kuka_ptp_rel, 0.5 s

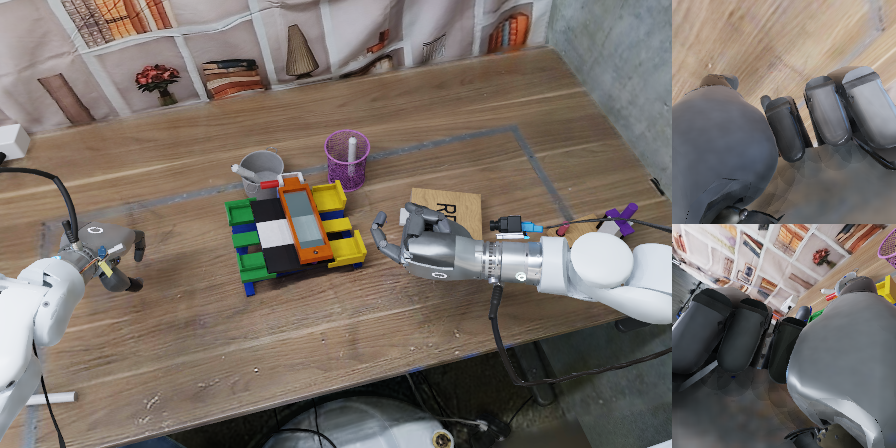R joints -81 -87 -7 -131 -129 -15 -12, 463 -125 226, 99 14 -8, 13 -99 -5, 34, tips -36 -147 228, -31 -188 228, -10 -145 131, 11 -149 125, 27 -153 115. L joints 55 62 11 -113 43 3 -37, 544 296 105, 7 0 -100, 100 -3 7, 33, tips -29 144 235, -29 184 235, -4 146 139, 19 148 135, 33 153 123. Camera 48 86 875, 53 -15 -83, -27 -96 0

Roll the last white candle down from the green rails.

R: GRIP(36.3)
L: PTP_REL {A1 12.63, A2 8.85, A3 -6.52, A4 -5.72, A5 5.56, A6 2.53, A7 -0.85}
L: GRIP(34.8)
